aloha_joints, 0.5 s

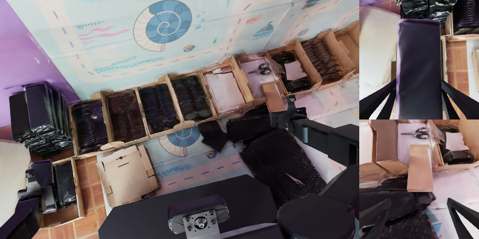R joints -37 59 89 -65 -91 -13 -3, 416 -512 134, 65 -13 -75, -10 -99 8, 99. L joints 14 -72 -62 93 75 27 -16, 320 502 188, 49 18 -85, 3 -98 -19, 71. Camera 96 30 1182, 35 -9 -93, -24 -97 0
[0.246, -1.261, -1.091, 1.618, 1.301, 0.478, -0.283, 0.71, -0.646, 1.030, 1.545, -1.141, -1.583, -0.236, -0.049, 0.99]

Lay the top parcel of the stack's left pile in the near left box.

[0.234, -1.215, -1.095, 1.500, 1.301, 0.437, -0.244, 0.30, -0.635, 1.028, 1.548, -1.136, -1.584, -0.237, -0.048, 1.00]
